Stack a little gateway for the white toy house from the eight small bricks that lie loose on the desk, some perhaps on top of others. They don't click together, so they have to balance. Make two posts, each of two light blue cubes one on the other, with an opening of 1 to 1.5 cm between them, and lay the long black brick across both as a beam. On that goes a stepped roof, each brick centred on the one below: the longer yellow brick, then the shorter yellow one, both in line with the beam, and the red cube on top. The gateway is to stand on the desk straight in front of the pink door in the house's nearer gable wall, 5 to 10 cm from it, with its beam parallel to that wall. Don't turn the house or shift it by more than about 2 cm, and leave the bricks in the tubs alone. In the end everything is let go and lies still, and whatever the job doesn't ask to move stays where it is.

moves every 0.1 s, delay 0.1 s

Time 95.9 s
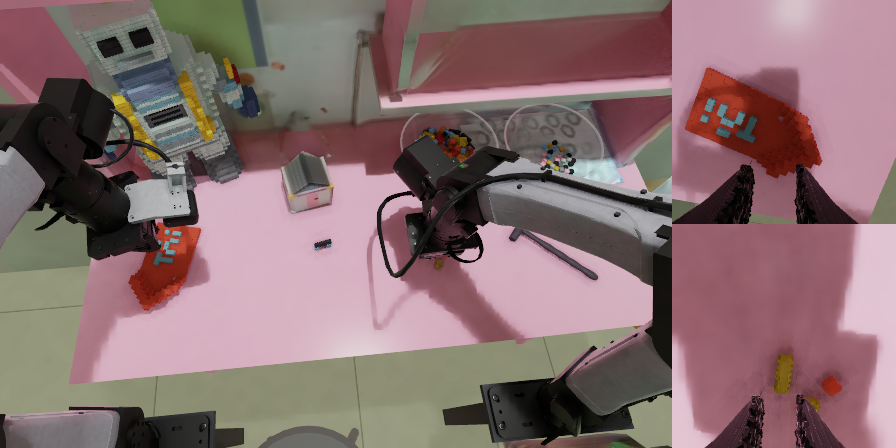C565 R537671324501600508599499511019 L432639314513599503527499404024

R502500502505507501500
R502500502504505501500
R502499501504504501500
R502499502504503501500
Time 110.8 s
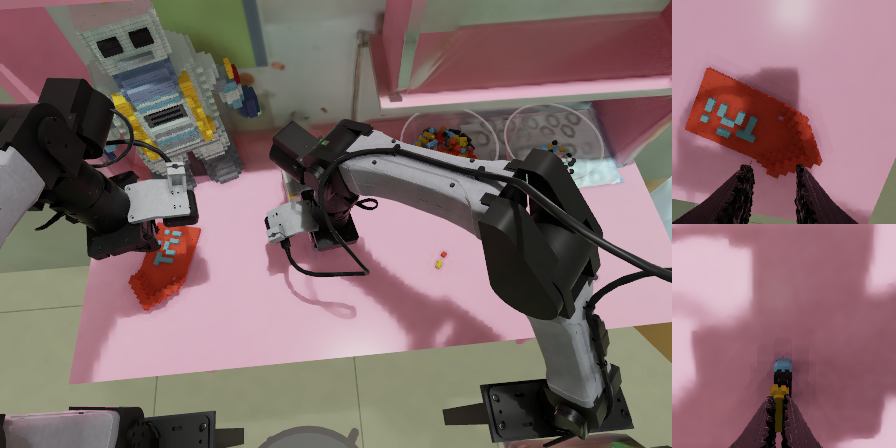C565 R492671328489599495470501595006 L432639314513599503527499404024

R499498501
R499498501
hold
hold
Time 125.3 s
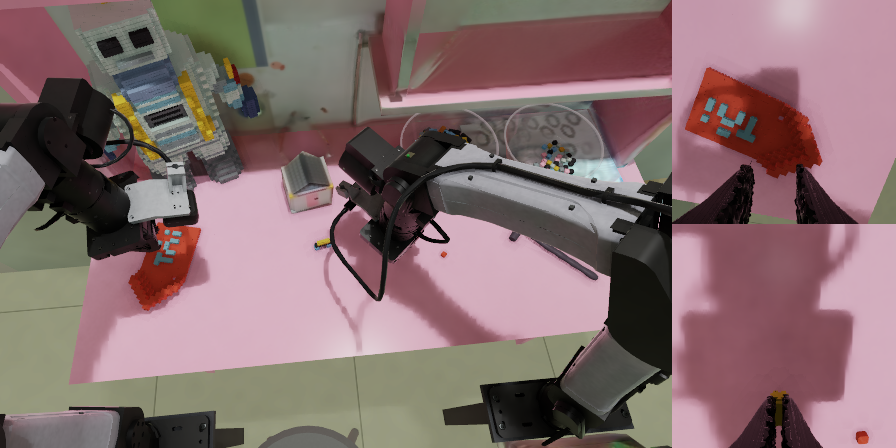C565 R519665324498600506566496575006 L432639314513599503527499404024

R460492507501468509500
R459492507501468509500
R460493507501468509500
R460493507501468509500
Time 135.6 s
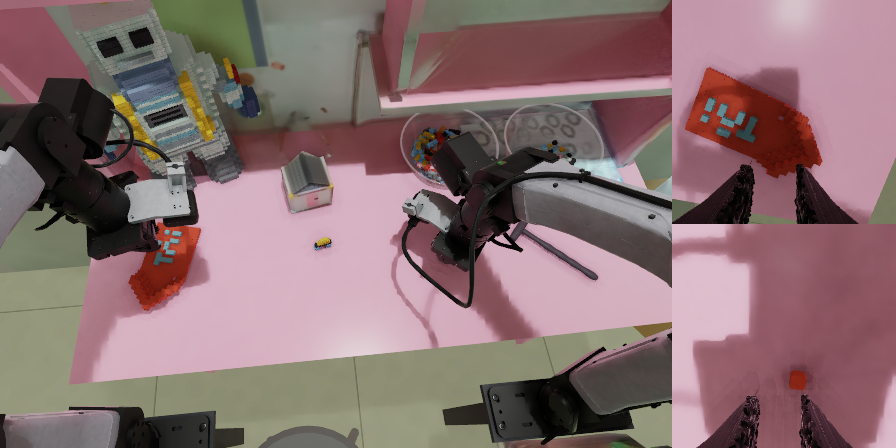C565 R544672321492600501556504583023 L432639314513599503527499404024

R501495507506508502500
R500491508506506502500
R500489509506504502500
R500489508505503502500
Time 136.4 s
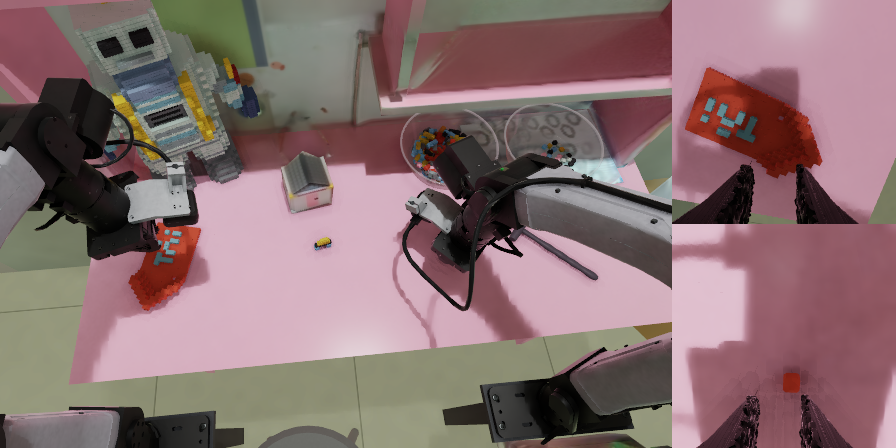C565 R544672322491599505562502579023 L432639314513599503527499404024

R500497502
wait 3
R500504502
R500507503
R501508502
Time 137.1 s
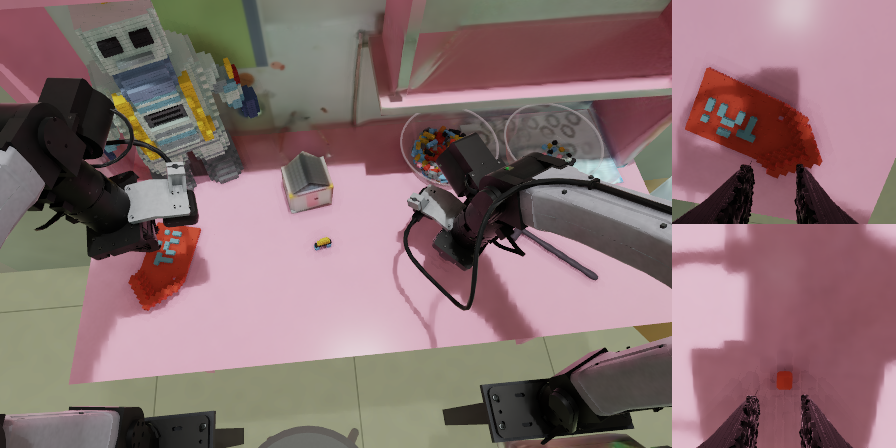C565 R544671323490599507563501578023 L432639314513599503527499404024

R502511500
R502514498
R502514497
R502515497
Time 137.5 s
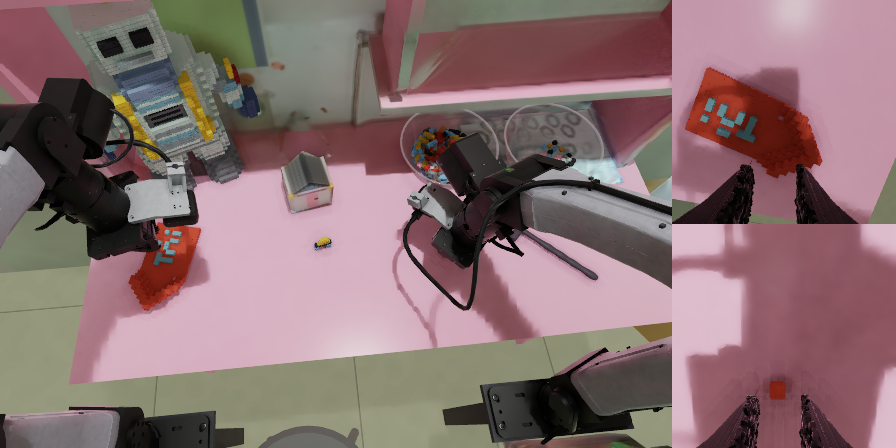C565 R544671325489599509563500578023 L432639314513599503527499404024

R502515496497500499500
R502515496496500499500
R503515495496500499500
R502514495496500498500
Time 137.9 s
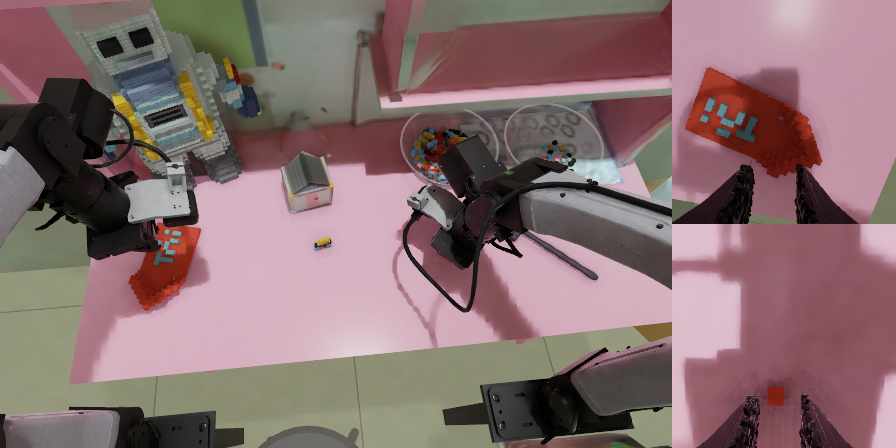C565 R544672325489599510563499578023 L432639314513599503527499404024

R502513494496499498500
R502513495496499498500
R502513494496499498500
R502513494496499498500
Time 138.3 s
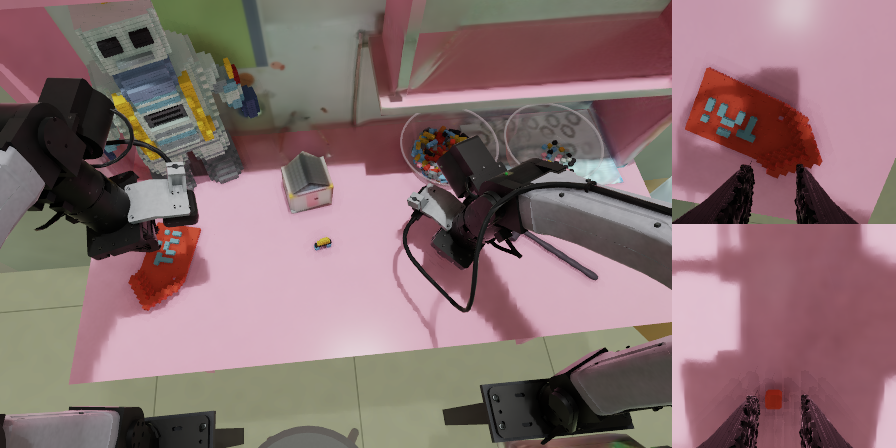C565 R544673325489599510563499577023 L432639314513599503527499404024

R502511494496499499500
R501506497
R500502499
hold
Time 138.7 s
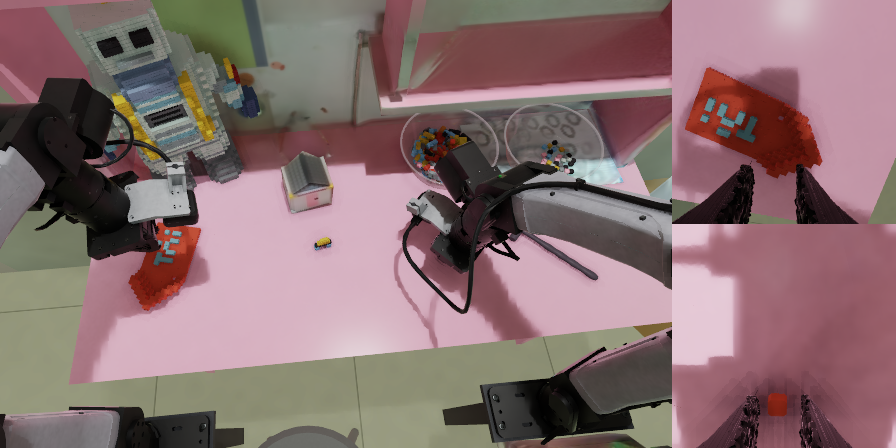C565 R545676324490599507563501577023 L432639314513599503527499404024

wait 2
R500500499500500500495
R500500500500500500495
R500500500500500500494
R500500499500500500494
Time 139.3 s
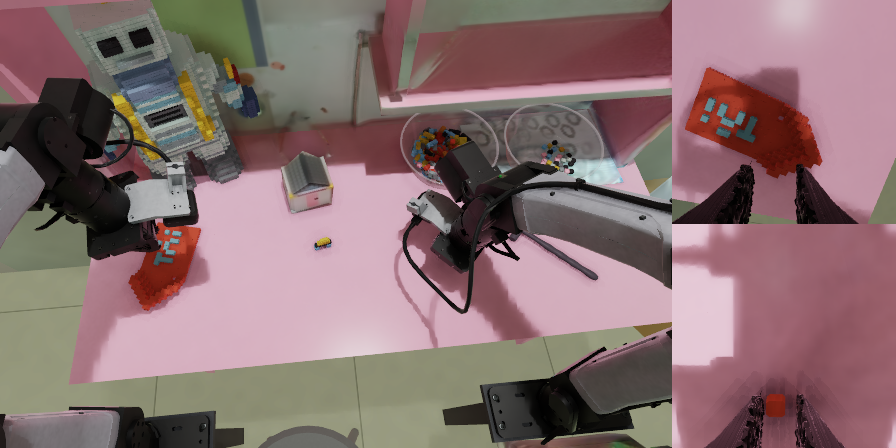C565 R545676324491599507563500577018 L432639314513599503527499404024

R500500499500500500494
R500500500500500500495
R500500500500500500495
R500500500500500500495
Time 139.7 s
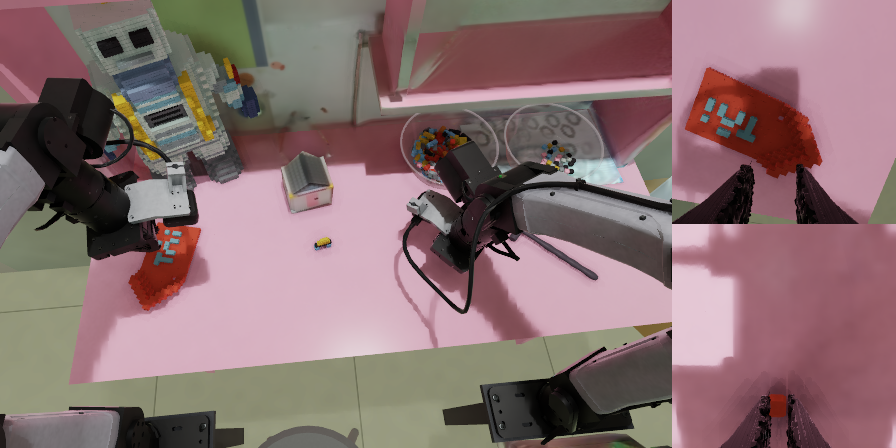C565 R545676324490599507563501577009 L432639314513599503527499404024

R500500500500500500495
R500500500500500500495
R500500500500500500495
R500500500500500500495
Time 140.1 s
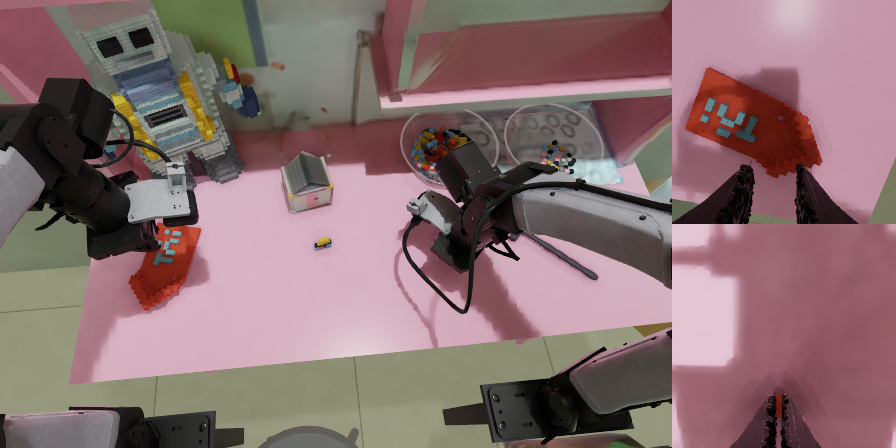C565 R545676324490599507563501577006 L432639314513599503527499404024

R500500500500500500507
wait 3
R500492500
R500484500
R496476501500495500500
R492468502501490500500
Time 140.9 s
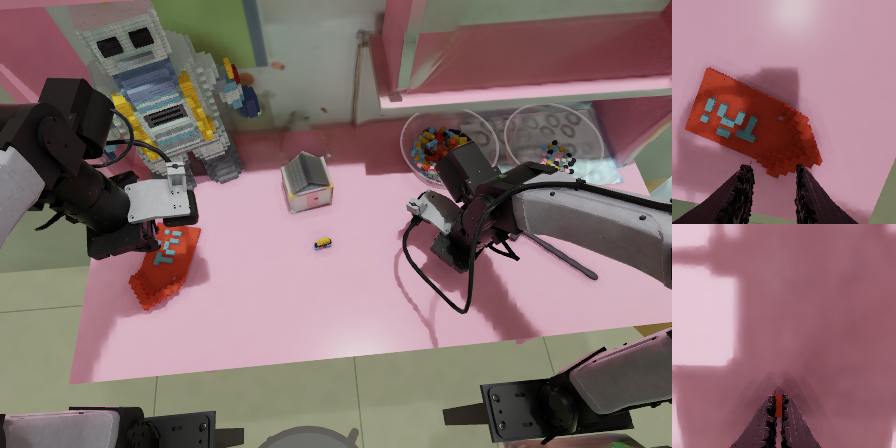C565 R545676324490599506563501578006 L432639314513599503527499404024

R480463505502483501500
R471463503501477501500
R461467501500475500500
R456474499499475500500
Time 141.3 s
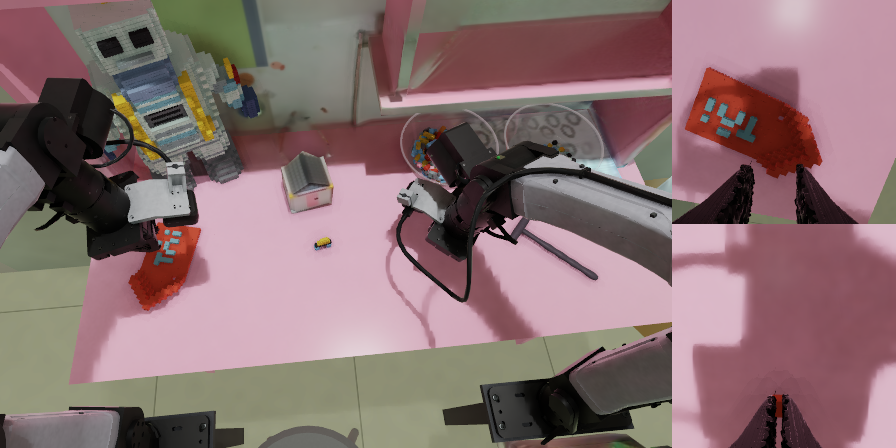C565 R539667327489599508551499586006 L432639314513599503527499404024

R465485495497480499500
R466490494496481498500
R463490495496480499500
R463489497497482500500
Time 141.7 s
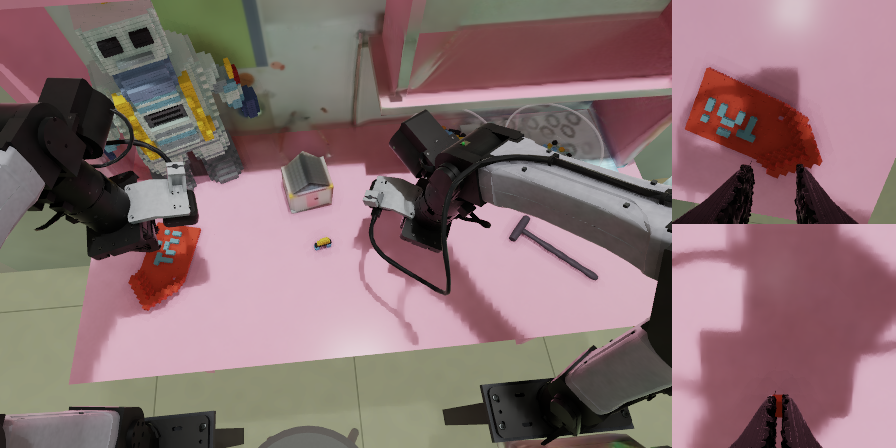C565 R527664328488599506532498595006 L432639314513599503527499404024

R461490497497481500500
R460491496497480500500
R463492495497482500500
R461494494497481500500
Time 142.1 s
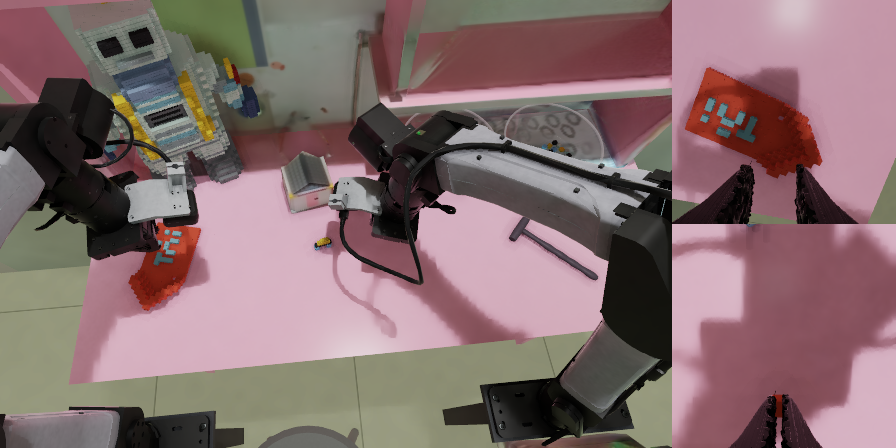C565 R515662329488599504514497599006 L432639314513599503527499404024

R464495494496481500500
R464495495496482500500
R476496492496487500500
R480496490496487500500
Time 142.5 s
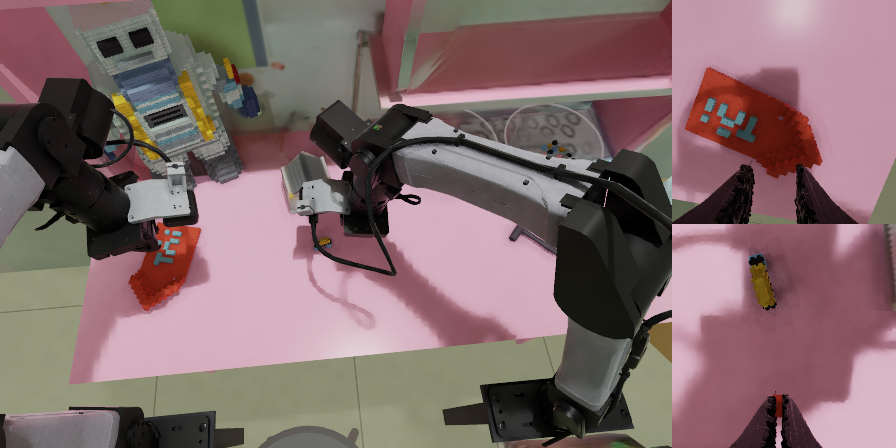C565 R504663330488599503497497600006 L432639314513599503527499404024

R482497490496487500500
R479497492496486500500
R481498492496487500500
R484497491496489500500
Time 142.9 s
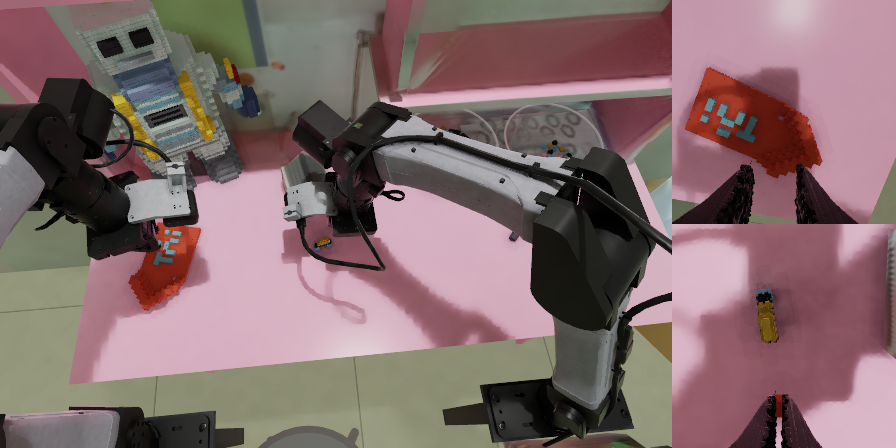C565 R499663331488599501486497599006 L432639314513599503527499404024

R489496490496492500500
R489497490496492500500
R489499490496491500500
R488501490496490500500
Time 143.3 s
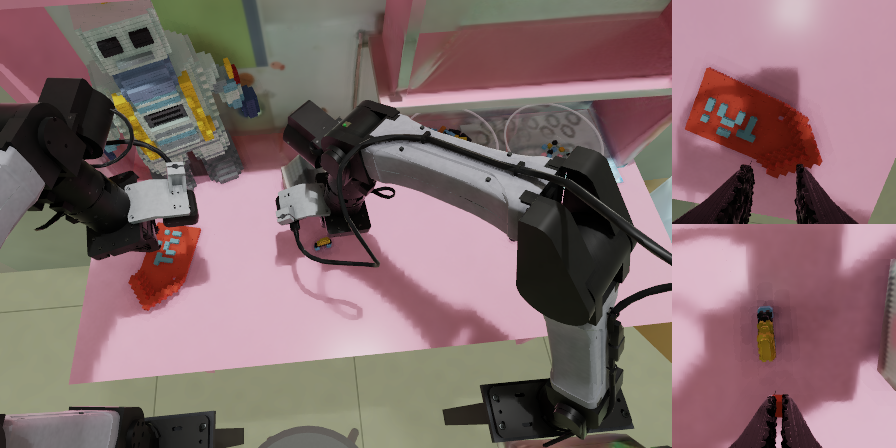C565 R496663331488599500479497598006 L432639314513599503527499404024

R488501490496490500500
R490499490496493500500
R492497490496495500500
R494496490496497500500
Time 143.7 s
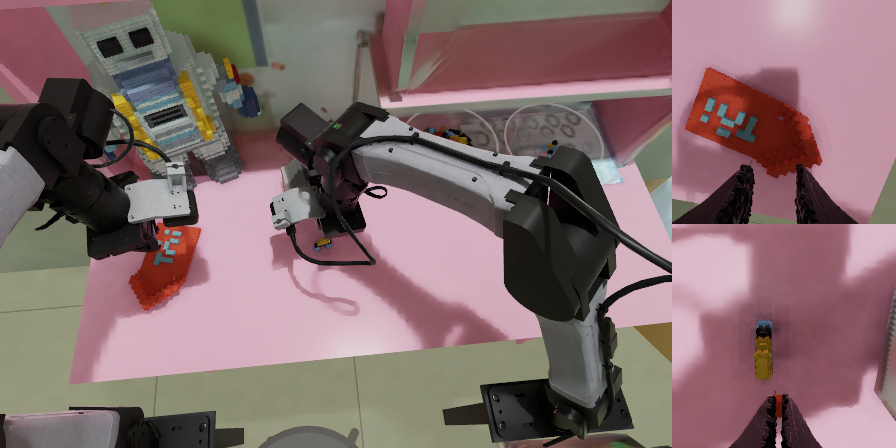C565 R494665331489599499473498596006 L432639314513599503527499404024

R495496490496497500500
R495496490496497501500
R494496490496498501500
R495497491497498500500
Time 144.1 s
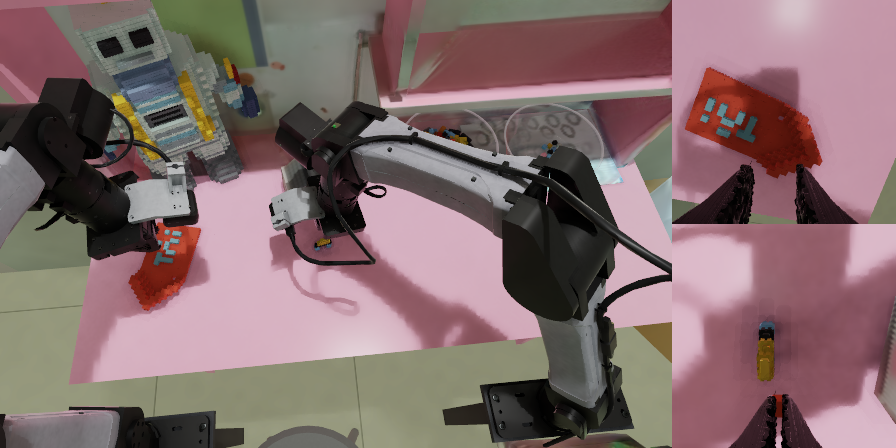C565 R494665330489599498471498596006 L432639314513599503527499404024

R497498494
R500499496
R501500499
R501500500
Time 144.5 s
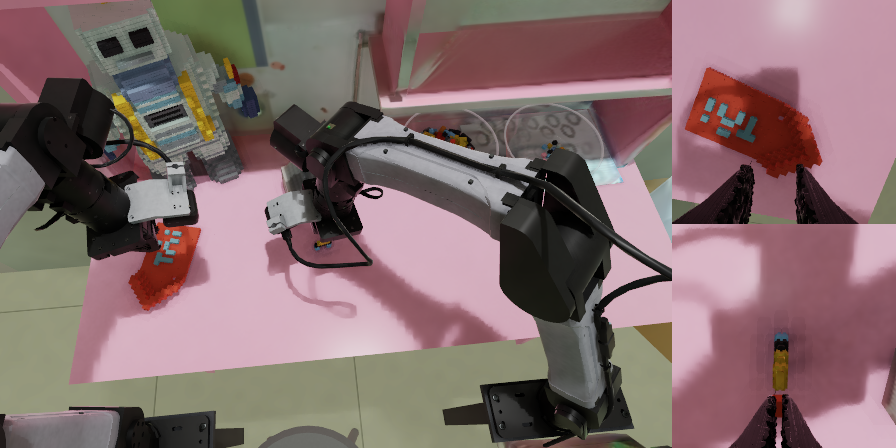C565 R493664328489599496470501595006 L432639314513599503527499404024

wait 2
R499503501
R498506501
R498507501
R498508501
R497508501
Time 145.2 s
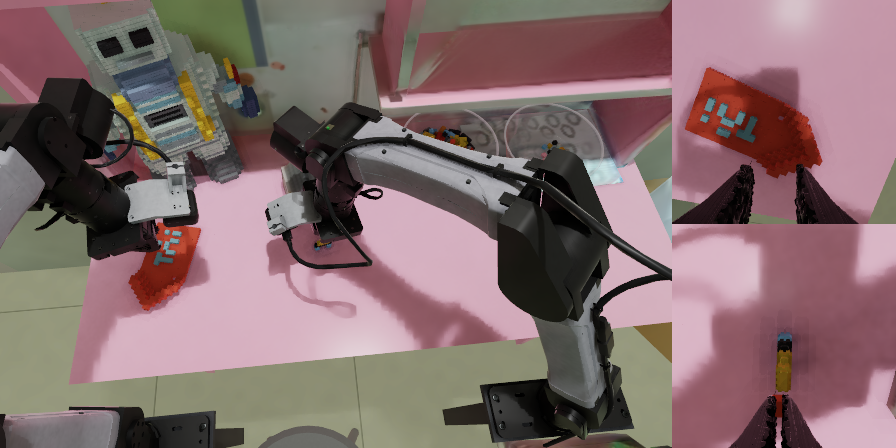C565 R493665328490599495470502595006 L432639314513599503527499404024

R497508501
R497509501
R497509501
R498509501
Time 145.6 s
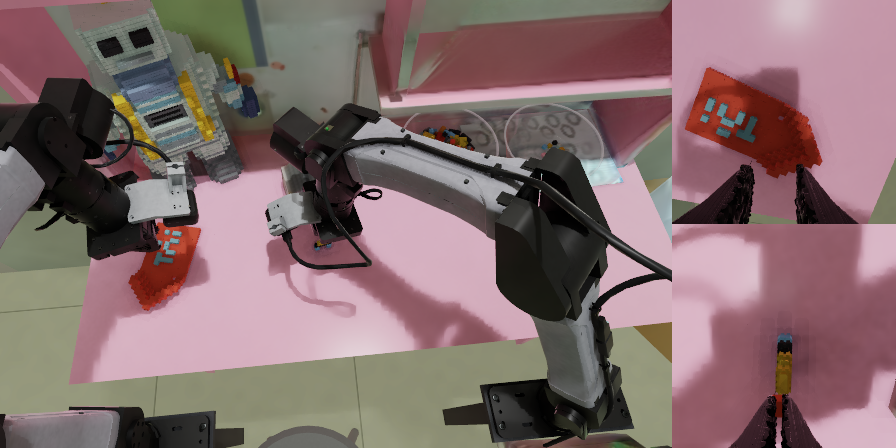C565 R493665328490599495470502595006 L432639314513599503527499404024

R498510501
R498510500
R498509501
R498509501
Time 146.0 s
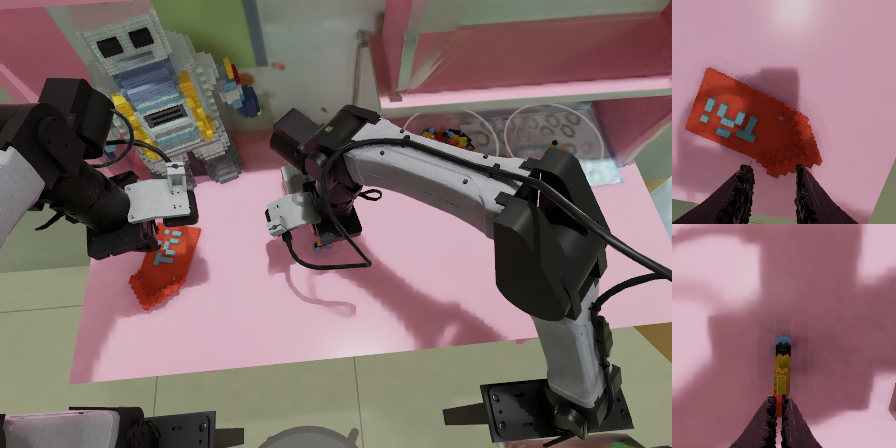C565 R493666328490599495470502595006 L432639314513599503527499404024

R498508501
R498508500
R498508500
R499506500
R498503501
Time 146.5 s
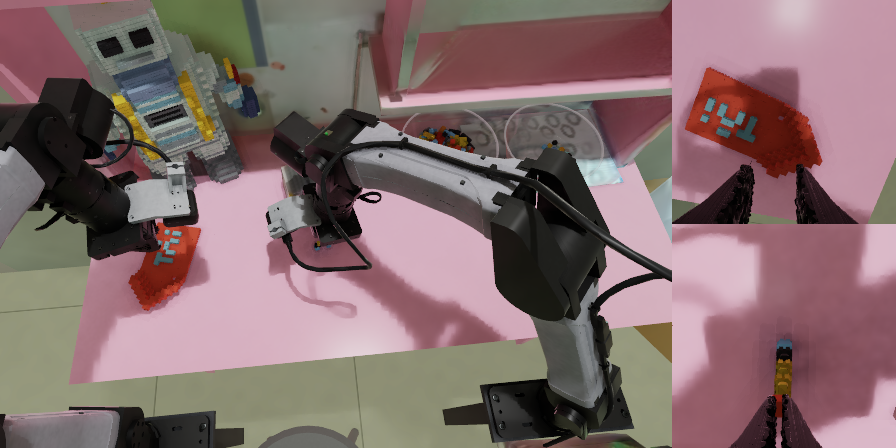C565 R493667328490599495469501595006 L432639314513599503527499404024

R499501502
hold
hold
hold
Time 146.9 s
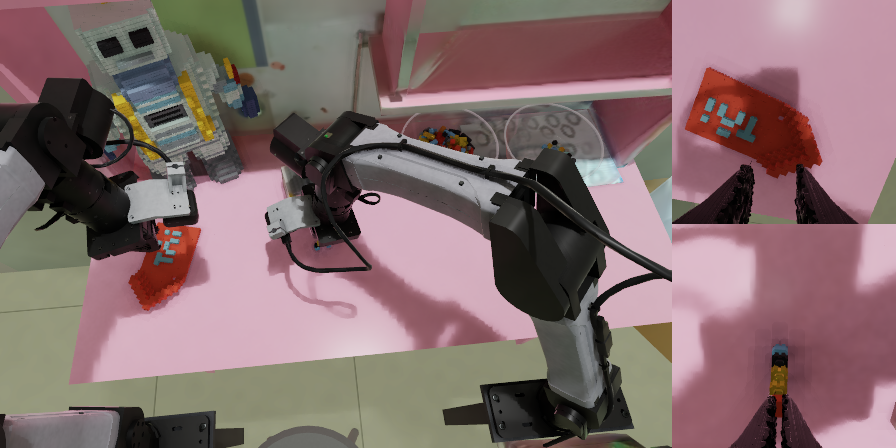C565 R492668328489599496469500595006 L432639314513599503527499404024

hold
R501500500499500500518
R501500500499500500519
R501500500500500500512
